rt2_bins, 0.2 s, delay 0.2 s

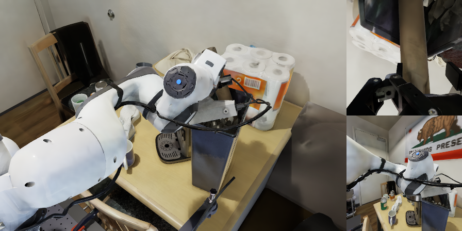R 657 -282 405, 80 19 -57, -47 79 -39, 64. Camera 11 -627 936, 58 46 -68, 62 -78 0

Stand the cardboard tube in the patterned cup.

0 132 130 126 128 128 128 72
